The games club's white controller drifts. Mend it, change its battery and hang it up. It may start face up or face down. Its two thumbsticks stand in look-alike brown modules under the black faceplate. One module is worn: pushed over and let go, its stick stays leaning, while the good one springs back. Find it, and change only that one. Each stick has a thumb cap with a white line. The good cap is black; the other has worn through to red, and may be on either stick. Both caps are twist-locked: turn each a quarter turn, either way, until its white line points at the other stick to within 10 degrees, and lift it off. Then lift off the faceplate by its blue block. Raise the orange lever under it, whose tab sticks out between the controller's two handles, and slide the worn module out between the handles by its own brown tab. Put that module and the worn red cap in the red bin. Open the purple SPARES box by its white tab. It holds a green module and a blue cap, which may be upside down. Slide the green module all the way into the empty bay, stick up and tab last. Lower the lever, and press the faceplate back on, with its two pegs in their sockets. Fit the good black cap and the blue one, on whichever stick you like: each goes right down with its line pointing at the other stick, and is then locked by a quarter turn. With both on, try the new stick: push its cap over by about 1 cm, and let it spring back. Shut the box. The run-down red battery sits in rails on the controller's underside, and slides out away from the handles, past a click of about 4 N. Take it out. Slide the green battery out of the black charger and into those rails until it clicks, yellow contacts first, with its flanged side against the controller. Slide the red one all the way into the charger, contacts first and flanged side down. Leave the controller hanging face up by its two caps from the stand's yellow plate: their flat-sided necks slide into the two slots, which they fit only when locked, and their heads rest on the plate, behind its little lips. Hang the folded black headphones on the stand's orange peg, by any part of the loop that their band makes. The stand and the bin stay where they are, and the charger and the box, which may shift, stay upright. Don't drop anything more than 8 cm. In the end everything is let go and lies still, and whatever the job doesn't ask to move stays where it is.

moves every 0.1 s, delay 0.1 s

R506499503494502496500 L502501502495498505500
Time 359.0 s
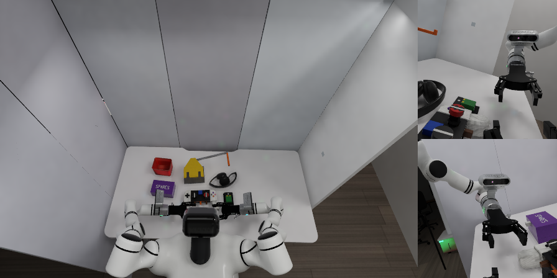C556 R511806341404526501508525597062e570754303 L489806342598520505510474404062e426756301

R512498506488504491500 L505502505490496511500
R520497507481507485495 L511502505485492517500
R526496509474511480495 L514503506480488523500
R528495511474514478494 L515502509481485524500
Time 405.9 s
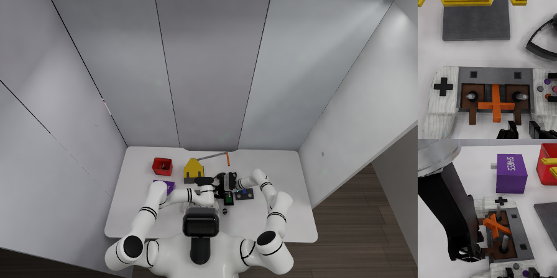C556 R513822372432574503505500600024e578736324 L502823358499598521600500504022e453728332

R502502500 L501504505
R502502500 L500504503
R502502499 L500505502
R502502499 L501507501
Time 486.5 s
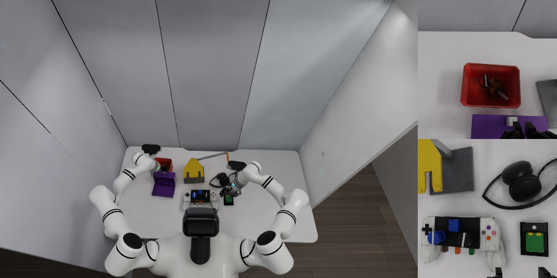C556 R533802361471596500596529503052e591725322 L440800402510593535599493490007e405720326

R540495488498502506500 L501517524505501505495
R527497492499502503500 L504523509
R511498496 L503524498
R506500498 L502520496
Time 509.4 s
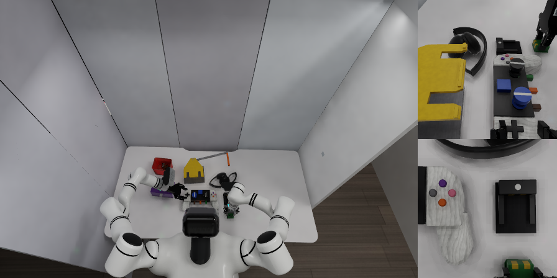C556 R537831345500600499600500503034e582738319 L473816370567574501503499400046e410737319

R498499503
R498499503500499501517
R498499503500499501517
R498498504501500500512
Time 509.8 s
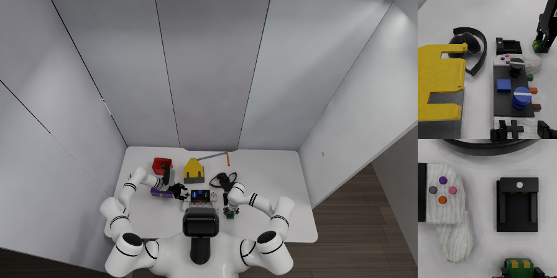C556 R537831344500600498600500504043e582738319 L473816370567574501503499400046e410737319

R498499503
R498499502
hold
hold
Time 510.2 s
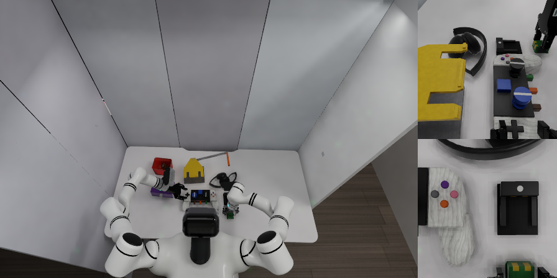C556 R537831345500600499600500504050e581738319 L473816370567574501503499400046e410737319

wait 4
R500490500500499501500 L500501496496493503500
R500480500500497502500 L499501492492486507500
R499475503502486507500 L496503487490480512500
R501485503501488506500 L495503491494485510500
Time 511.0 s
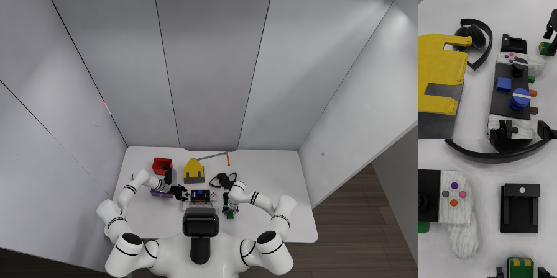C556 R536827345498600499600502506050e583737320 L474816368563577503514493401046e407737316

R503485503501487507500 L496502490493482511500
R497477504504473514500 L495504486489473514500
R500484504504483510500 L498500490495482510500
R504485503504483510500e520494485 L497500491496479511500
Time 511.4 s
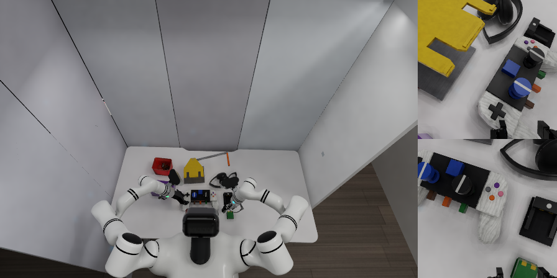C556 R534818347482598500590517539050e593731317 L473818362545589509551483415046e403736314

R496477503509469516500e525493478 L496502485493467514500
R498473505512468518500 L500501481494465515500e527518505
R499473503514470518500 L501501483497468514500e534524504
R498473505515471518500 L504501483499471512500
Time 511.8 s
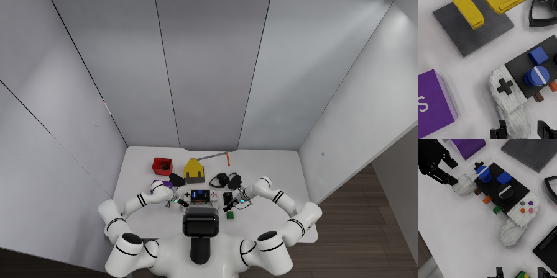C556 R531808349459591501557525578050e601728309 L470818356520597516587490452046e408739315

R498474504517472518500 L505500487500480508500
R496473504520473519500 L505500492501489504500
R497474502521475518500 L502500496501495502500
R495473501523475518500 L502500498
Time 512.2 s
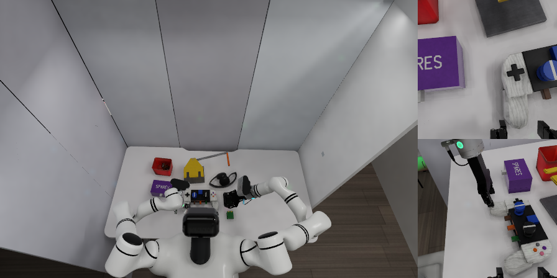C556 R529795352435576503511505599050e605728302 L471819351505598520597500478046e418744316

R493473501525477518500
R493473502526479518500
R493473502529480518500
R492472502530482519500e485518502
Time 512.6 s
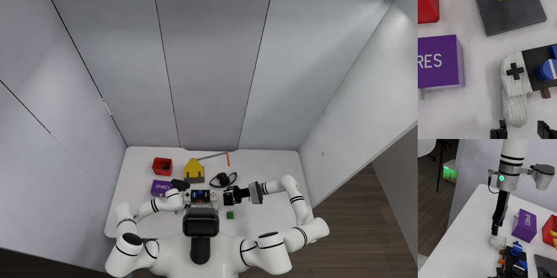C556 R527783354417555504479462590050e603733299 L471819351505598520598500478046e419745316

R492472502531485519500e483518504
R490471502532486518500
R491471502533488518500
R491470503535490518500
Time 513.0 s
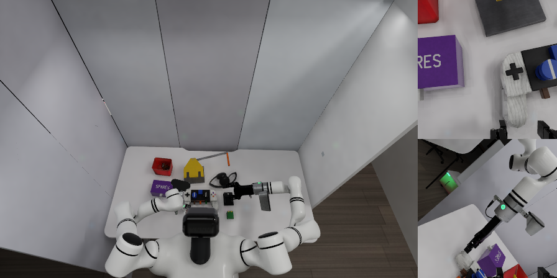C556 R525771356404529505478418553050e597739301 L471819351505598520597500478046e419745316

R492473503532494517500
R493474503530496516500
R495482501520498511500
R495488500511499506500
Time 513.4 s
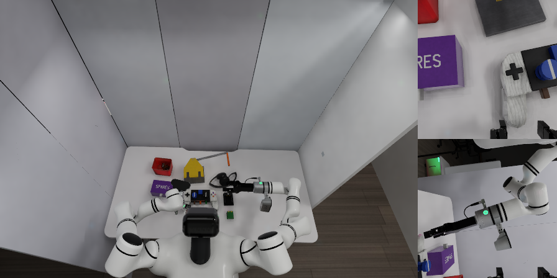C556 R522761358400504505496400508050e591741306 L471819351505598520597500478046e419745316

R498495500506499503500
hold
hold
hold
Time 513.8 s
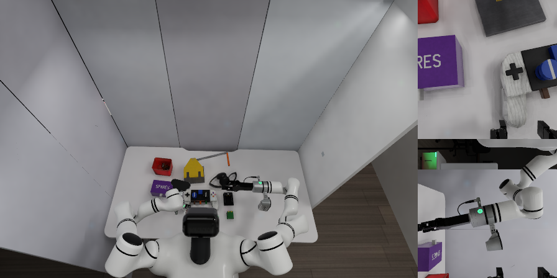C556 R522759358400500505500400500050e589741308 L471819351505598520597500478046e419745316

hold
L501504506
L502509511
L504513514
L504515514
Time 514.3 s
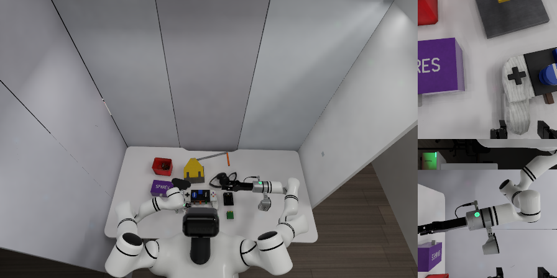C556 R522759358400500505500400500050e589741308 L471821354504598520597500478046e420745317

L504511511
L503511506
L503511503
L501510501
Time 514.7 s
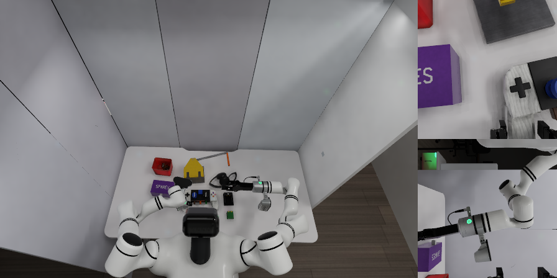C556 R522759358400500504500400500050e589741308 L472827358504598520597500478046e422745317

L501506501
L500505501
L501506501
L501507500
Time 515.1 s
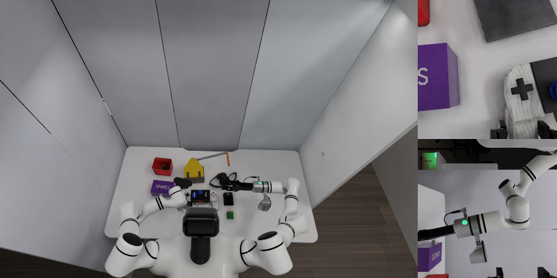C556 R522759358400500504500400500050e589741308 L473829358504598520597500478046e423746317

L501506500
L500506501
L500506501
L500503500
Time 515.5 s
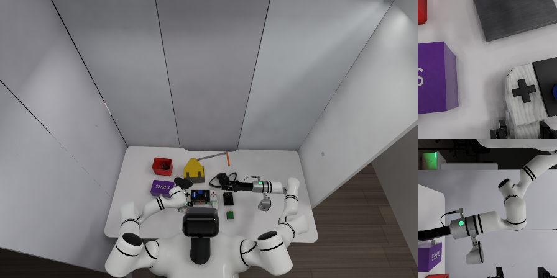C556 R522759358400500504500400500050e589741308 L473832359504598520597500478046e423746316

hold
L500500499500500499460
L500500499500500499460
L500500500500500500464e498497503
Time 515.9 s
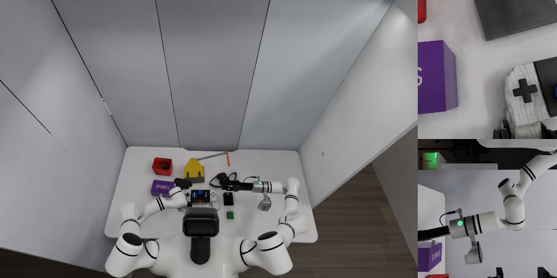C556 R522759358400500504500400500050e589741308 L473832359505598520597500478037e423746316

L500500500499500500463e499497504
L500500500499500500463
hold
hold
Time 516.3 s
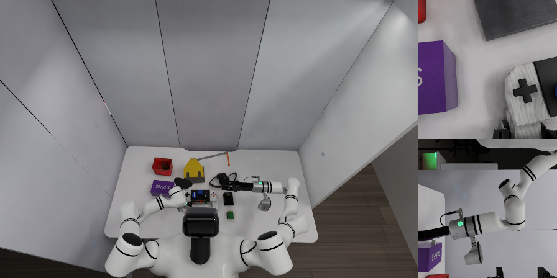C556 R522759358400500504500400500050e589741308 L473832359505598520597500477038e423746317

hold
hold
L500489498500500499490
L501478496
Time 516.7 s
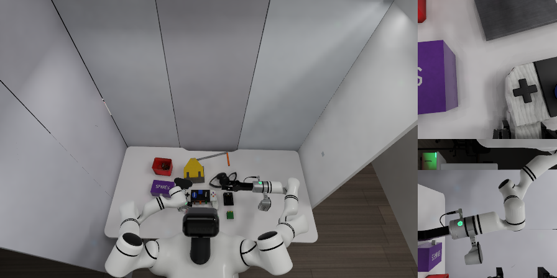C556 R522759358400500504500400500050e589741308 L473832359505598520597500478038e423746317

L503474498502501495490
L505475499503501492490
L505477497502499487490
L507478496503499483490
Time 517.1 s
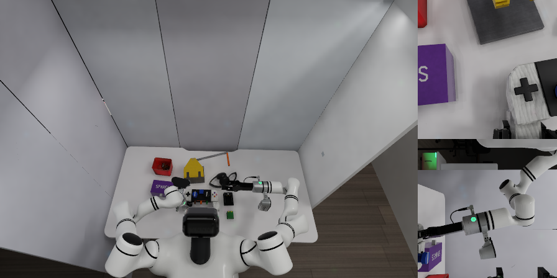C556 R522759358400500504500400500050e589741308 L475822356514597520597491477037e416744315

L507480495503499481490
L508480494502499480490
L508479495502498479490e475504459
L509479495502498479490e480504458
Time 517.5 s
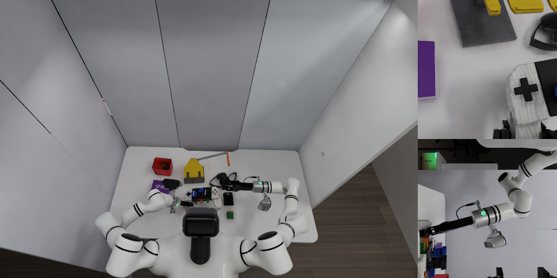C556 R522759358400500504500400500050e589741308 L478814353539589523591466477037e404745303

L510480493501498479490
L511478493501499478490
L510477495501499478490
L508478495500498479490
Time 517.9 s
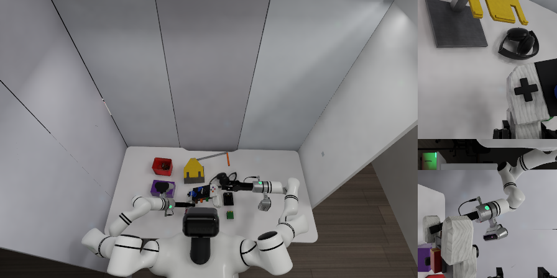C556 R522759358400500504500400500050e589741308 L482807350561575524579444475037e397745289

L510477495499499479490
L510477495499499478490
L512476494499500477490e514513482
L513476492498500477490
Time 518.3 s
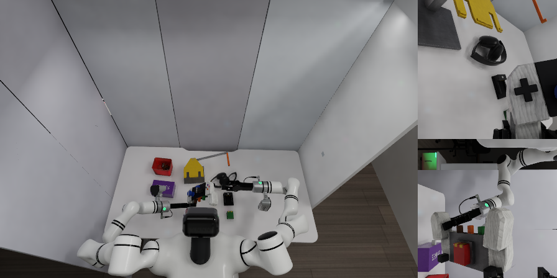C556 R522759358400500504500400500050e589741308 L486798348582552523556422474037e397747280

L515474492498501477490
L514473492498502478490
L514473493499503478490
L514473493499503477490
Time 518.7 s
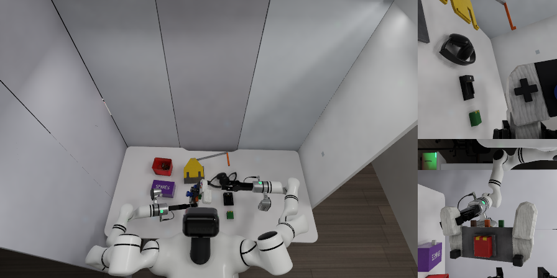C556 R522759358400500504500400500050e589741308 L489791344594526521530408476037e404752277

L513473494499503479490
L512474494500503481490
L509479496501503486490
L507485498500502491490
